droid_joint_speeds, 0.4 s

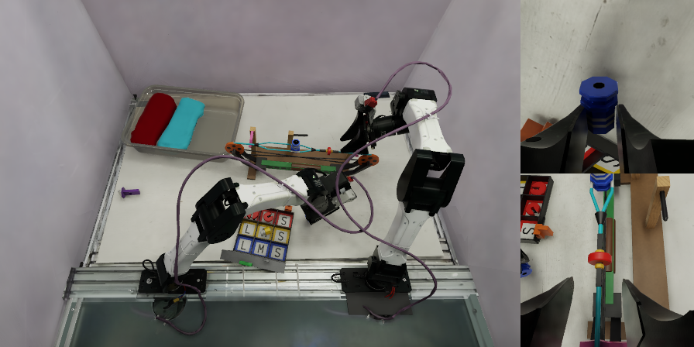R joints -10 113 104 -92 -67 -97, 363 -221 210, 8 92 -39, 99 -13 -9, 43. L joints -67 128 106 -50 -2 0, 195 -129 42, 16 -27 -95, -91 -42 -3, 24. Camera -172 23 944, 51 2 -86, 0 -100 -2

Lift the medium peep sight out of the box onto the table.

[0.00, 0.00, 0.00, 0.00, 0.00, 0.00, 0.47, 0.00, 0.02, -0.13, 0.17, 0.00, 0.00, 1.00]
